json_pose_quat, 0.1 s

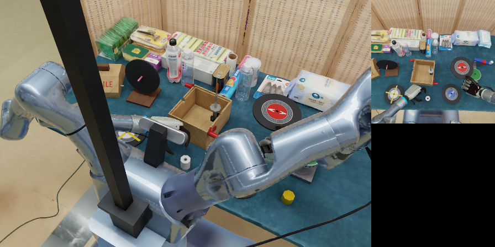R 381 -230 212, 95 32 6, 5 6 -100, 5, tips -14 100 106, -34 108 136, -40 79 99, -55 78 85, -68 79 71. L 260 51 66, -30 -64 -71, 91 -42 0, 52, tips -4 91 127, 12 130 149, 17 79 86, 33 80 75, 51 81 70. Camera -310 -278 963, 58 31 -76, 47 -88 0
{"right": {"position": [0.381, -0.230, 0.212], "rotation": [0.600, -0.547, 0.411, -0.414], "gripper": 0.005, "thumb": [-0.014, 0.100, 0.106], "index": [-0.034, 0.108, 0.136], "middle": [-0.040, 0.079, 0.099], "ring": [-0.055, 0.078, 0.085], "little": [-0.068, 0.079, 0.071]}, "left": {"position": [0.260, 0.051, 0.066], "rotation": [0.205, 0.779, 0.497, -0.322], "gripper": 0.052, "thumb": [-0.004, 0.091, 0.127], "index": [0.012, 0.130, 0.149], "middle": [0.017, 0.079, 0.086], "ring": [0.033, 0.080, 0.075], "little": [0.051, 0.081, 0.070]}}

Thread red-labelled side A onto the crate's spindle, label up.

{"right": {"position": [0.387, -0.173, 0.249], "rotation": [0.640, -0.587, 0.341, -0.360], "gripper": 0.000, "index": [-0.034, 0.109, 0.136], "middle": [-0.040, 0.079, 0.098]}, "left": {"rotation": [0.205, 0.779, 0.498, -0.321], "gripper": 0.058, "index": [0.012, 0.129, 0.148]}}
